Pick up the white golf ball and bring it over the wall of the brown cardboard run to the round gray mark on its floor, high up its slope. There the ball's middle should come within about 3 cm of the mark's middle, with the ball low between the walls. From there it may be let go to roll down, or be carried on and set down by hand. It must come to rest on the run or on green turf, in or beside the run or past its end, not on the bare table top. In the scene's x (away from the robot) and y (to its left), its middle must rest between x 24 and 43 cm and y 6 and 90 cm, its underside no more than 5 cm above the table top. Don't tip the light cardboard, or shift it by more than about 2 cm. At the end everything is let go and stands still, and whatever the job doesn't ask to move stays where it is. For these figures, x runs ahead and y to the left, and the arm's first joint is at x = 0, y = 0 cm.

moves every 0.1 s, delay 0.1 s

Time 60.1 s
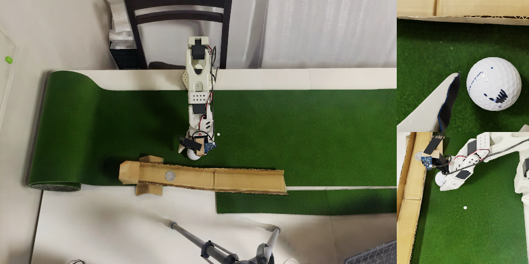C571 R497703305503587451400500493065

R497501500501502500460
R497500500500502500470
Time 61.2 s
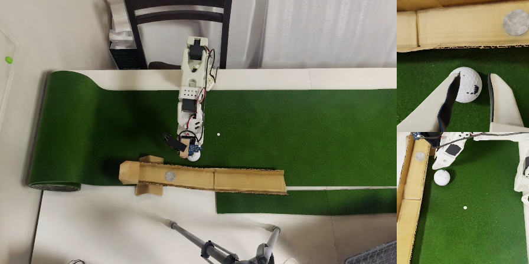C571 R488689300496587451400500508024

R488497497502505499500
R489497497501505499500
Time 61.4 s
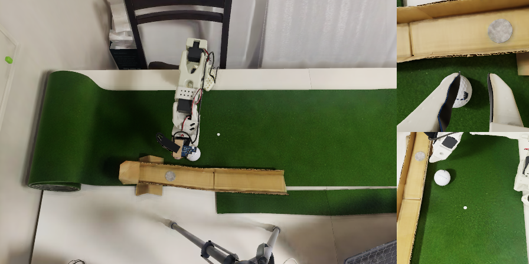C571 R484687299494587452401500512024

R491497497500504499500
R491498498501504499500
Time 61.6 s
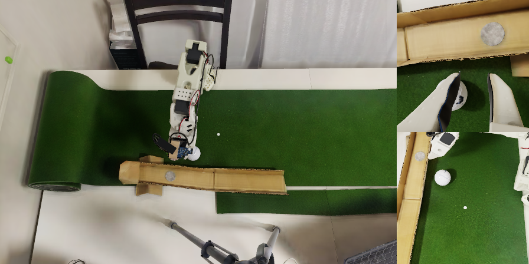C571 R483687298493587451401500513024

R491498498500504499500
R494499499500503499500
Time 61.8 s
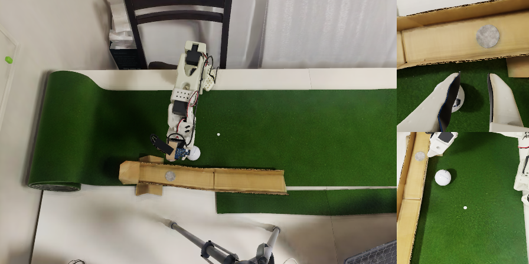C571 R482686298493587452401500515024

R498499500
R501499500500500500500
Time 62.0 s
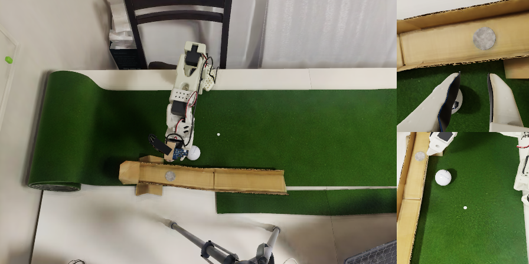C571 R481686297492587452401500516024

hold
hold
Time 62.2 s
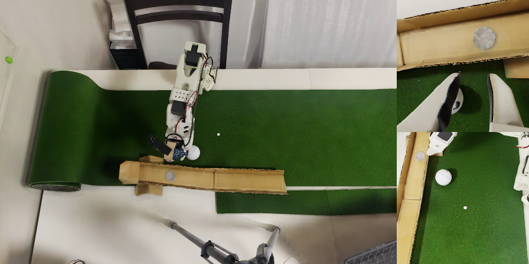C571 R481686297492587452401500516024

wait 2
R510504507500497500516
R522507513500493500516
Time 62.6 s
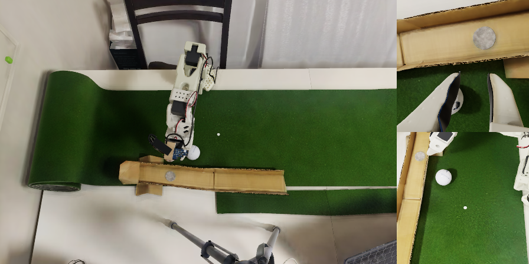C571 R482686298493587452401500515028

R526509518500491500532
R521509519500492500523
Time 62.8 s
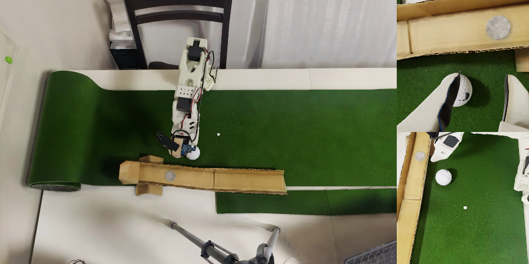C571 R486687301495587451400500509041

R516508517501494500514
R514506513501495500500
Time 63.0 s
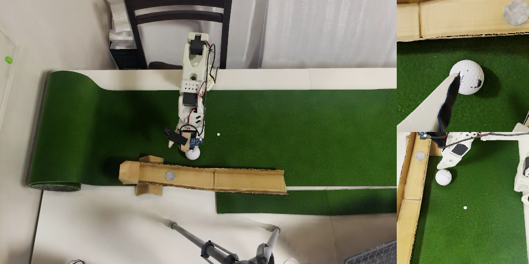C571 R490689305498587451400500504058

R511505509499496500511
R509506507499496500511
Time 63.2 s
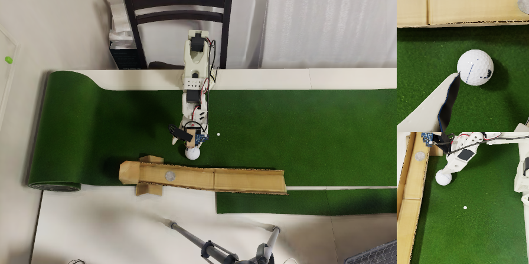C571 R493690307500587451400500500062

R507506506500497500508
R507504504
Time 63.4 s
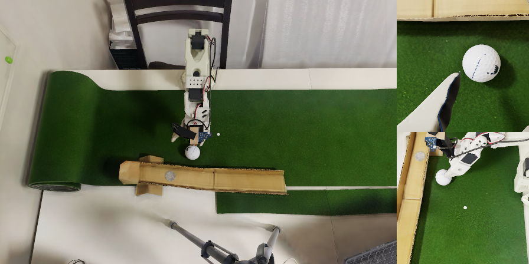C571 R494692308501587451400500498069

R506503504499498499500
R506504504499498500500
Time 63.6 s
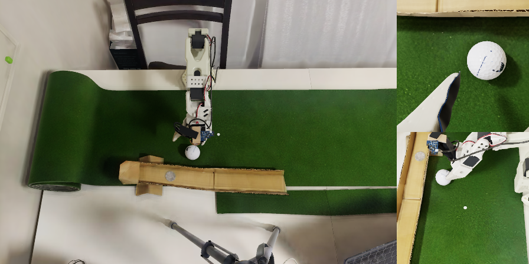C571 R495692309502587451400500496070

R505503503
R501501501
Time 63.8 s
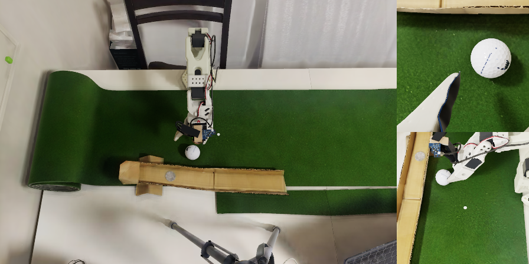C571 R496693310503587451400500495070

R498500500501501500500
hold
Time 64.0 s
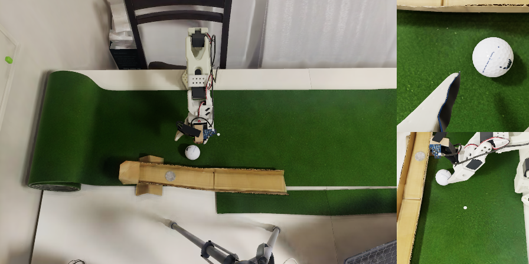C571 R496693310503587451400500494070

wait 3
R498508496
R496515492500502500500
R496517492500502500495
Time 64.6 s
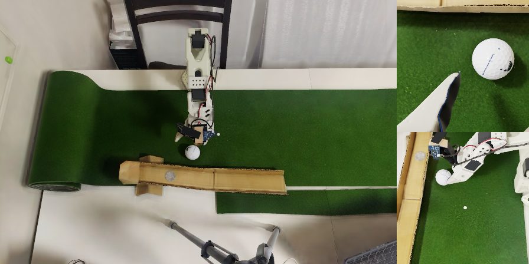C571 R496695309503587451400500495070

R497514493500501500495
R498512495
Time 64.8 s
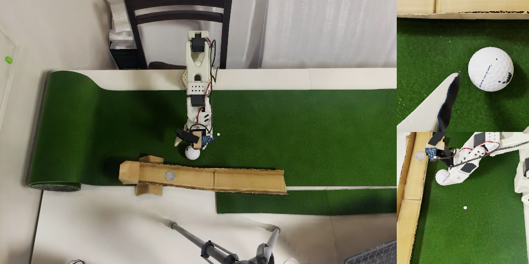C571 R496698307502587450400500496068

R498510496
R497508496500501500500
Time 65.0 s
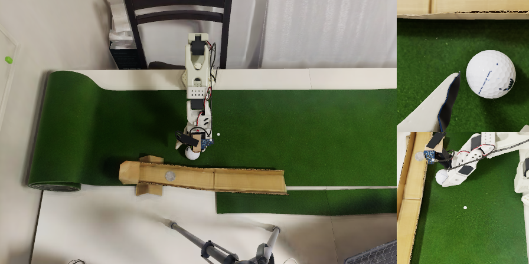C571 R495701306502587451400500497066

R497506496
R497505496499502500500
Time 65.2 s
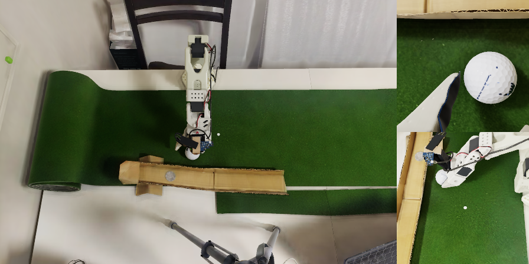C571 R495702306502587452400500497066

R497505495
R498503496
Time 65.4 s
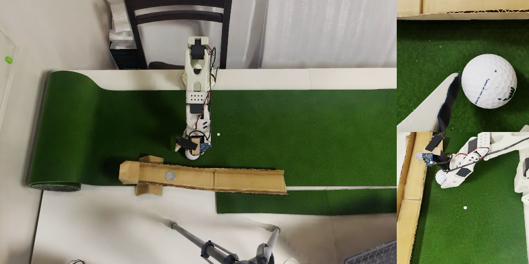C571 R495703305501587451400500498066

R499501499500501500460
R499500501500500500460
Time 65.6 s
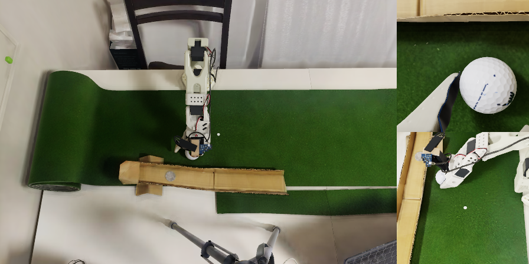C571 R494704305501587451400500498060

R499500501500500500469
R500500500500500500482
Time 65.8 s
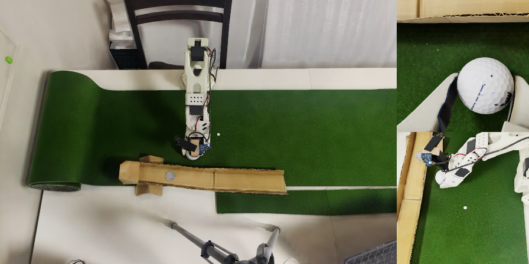C571 R494704304501587451400500498042

R500500500499500500482
R500500500499500500482
